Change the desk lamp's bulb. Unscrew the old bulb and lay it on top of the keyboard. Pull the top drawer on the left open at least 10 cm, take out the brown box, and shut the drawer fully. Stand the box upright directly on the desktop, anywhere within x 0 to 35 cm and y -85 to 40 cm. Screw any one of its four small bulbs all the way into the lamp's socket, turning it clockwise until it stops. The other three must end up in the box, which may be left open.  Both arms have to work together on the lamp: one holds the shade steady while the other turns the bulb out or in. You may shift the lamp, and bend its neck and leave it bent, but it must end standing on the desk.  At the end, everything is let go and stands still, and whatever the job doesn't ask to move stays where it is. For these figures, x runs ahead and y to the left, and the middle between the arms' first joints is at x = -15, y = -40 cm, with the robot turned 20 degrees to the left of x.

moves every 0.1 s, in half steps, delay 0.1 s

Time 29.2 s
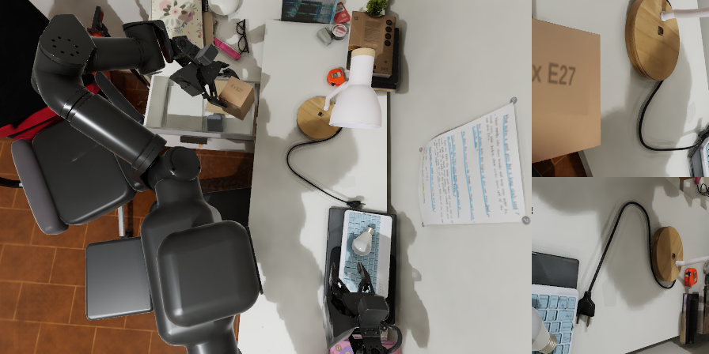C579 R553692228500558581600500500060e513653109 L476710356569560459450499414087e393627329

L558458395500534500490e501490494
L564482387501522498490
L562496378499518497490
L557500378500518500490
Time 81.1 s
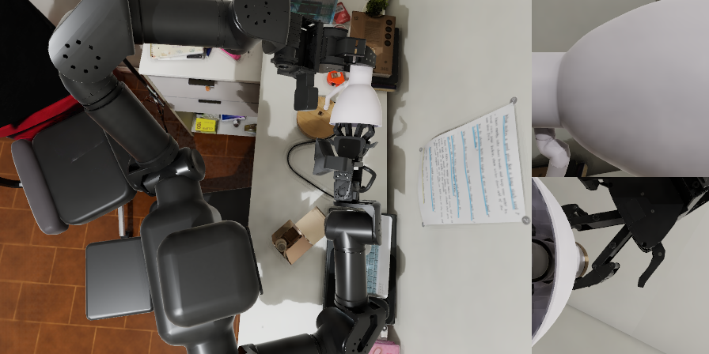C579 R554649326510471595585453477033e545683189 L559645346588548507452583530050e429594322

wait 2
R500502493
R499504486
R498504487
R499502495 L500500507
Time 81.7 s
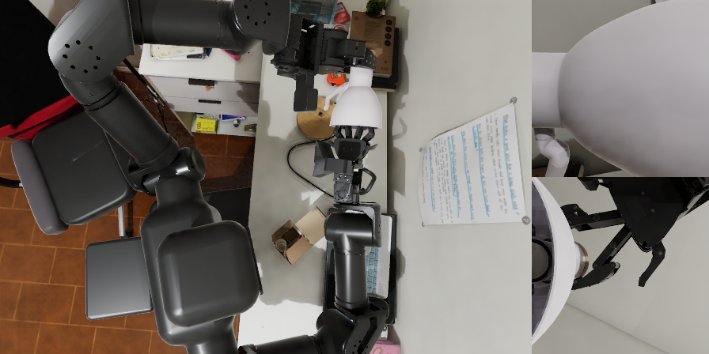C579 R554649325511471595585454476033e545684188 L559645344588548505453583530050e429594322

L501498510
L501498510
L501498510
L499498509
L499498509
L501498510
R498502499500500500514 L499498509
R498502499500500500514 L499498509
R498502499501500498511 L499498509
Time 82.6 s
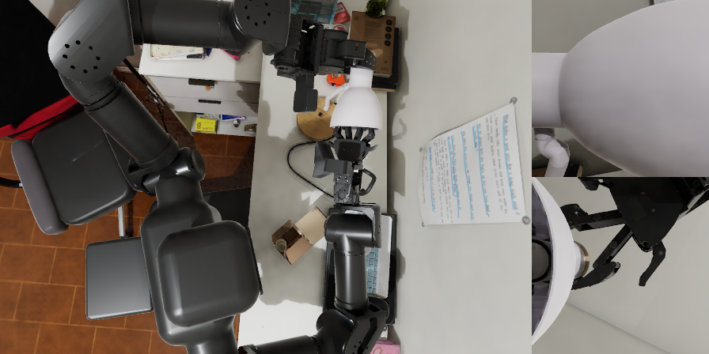C579 R554649324511471595585454476038e545684187 L559645344588548506453583530050e429594322

L500500507
L500500507
L500500504
hold
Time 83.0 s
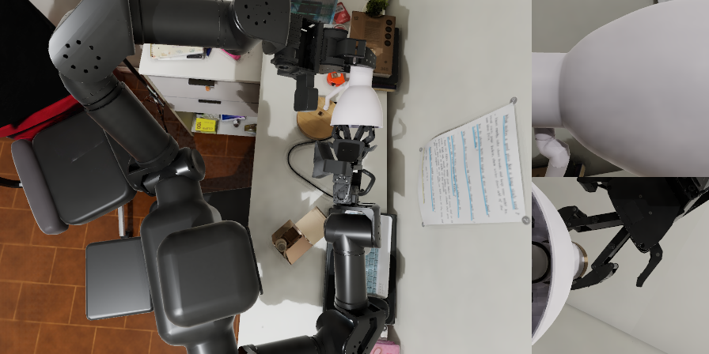C579 R554649324510471595585453476045e545684187 L559645345588548506453583530050e429594322

R499506483 L500500500500500500529
R497510466 L500500500500500500529
R494518433493498500500 L499500497500500500524
R489524409487498502500 L500500496500502500508
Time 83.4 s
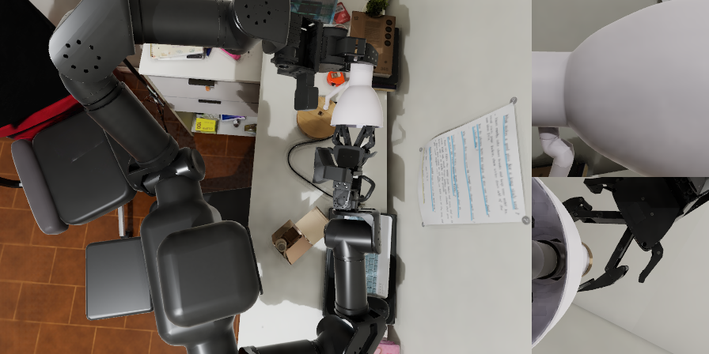C579 R554651319511472595585453477045e546684181 L559645346588548507453583529073e429595322

R489518409478500501500 L481490493
R487510420474498501500 L462478493
R487494441482498499500 L439466493
R492492463489500498500 L425458492
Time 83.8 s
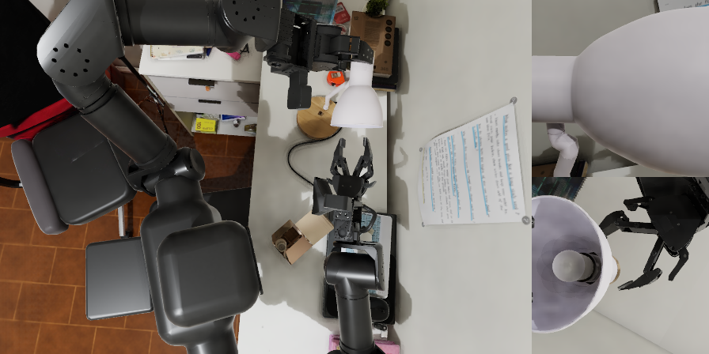C579 R553656302511487599586452484045e547680164 L553642345588548507453583530077e424595320

R491494483494498499500 L440464494
R496492495e502486492 L460476497e456518492
R496494500 L480492498e476514502
L495498497
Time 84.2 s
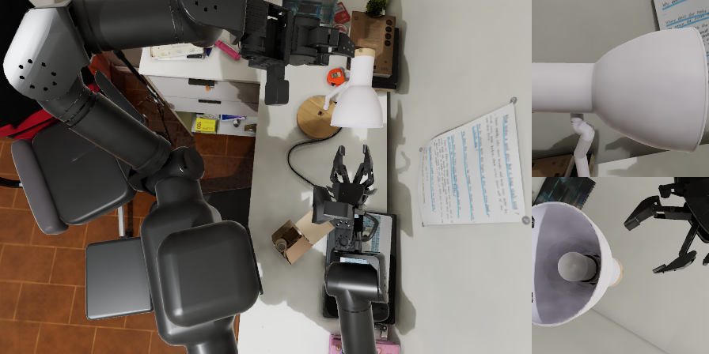C579 R552656299511491599586451486045e547677159 L543636345588548507453583530077e413598316

L500502496
L500502496
L500502496
hold
hold
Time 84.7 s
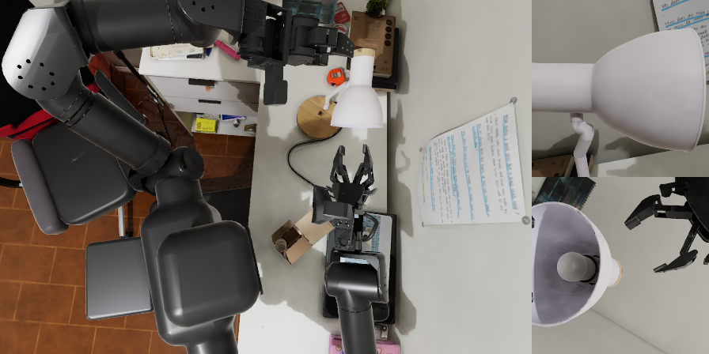C579 R552655299511491599586451487045e547677159 L542636344588548507453583530077e412598317

hold
hold
hold
hold
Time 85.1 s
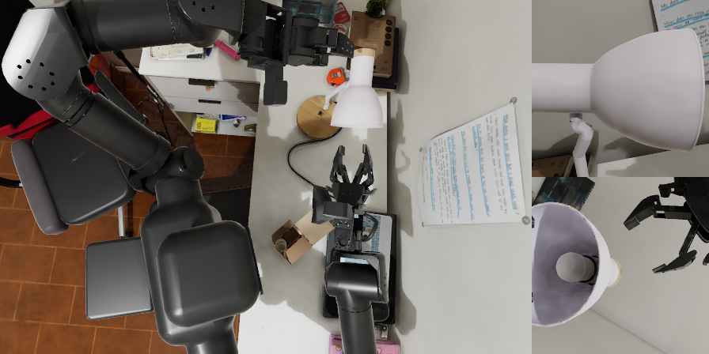C579 R552655299510491599586451487045e547677159 L542636344588548507453583530077e412598317

hold
hold
hold
hold
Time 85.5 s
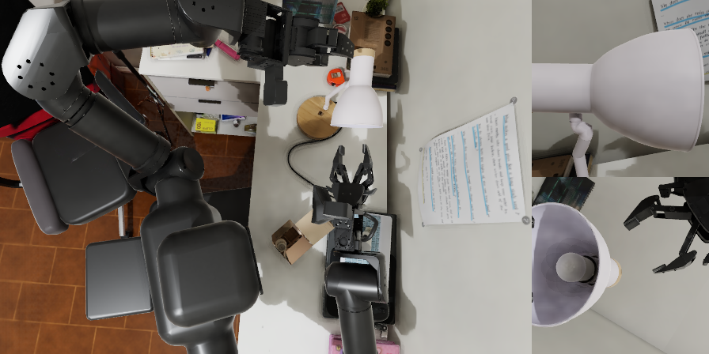C579 R552655299510491599586451487045e547677159 L542636344588548507453583530077e412598317

hold
hold
hold
hold
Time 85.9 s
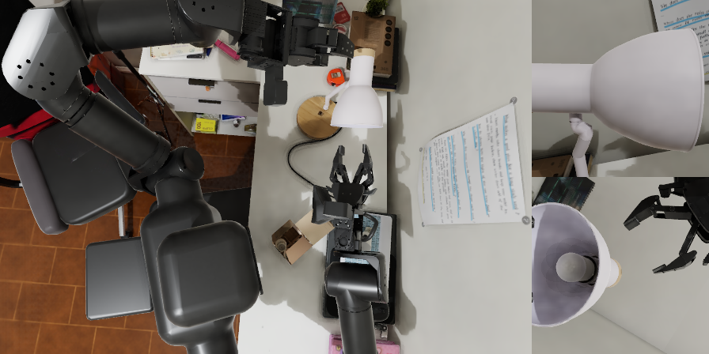C579 R552655299510491599586451487045e547677159 L542636344588548507453583530077e412598317

done
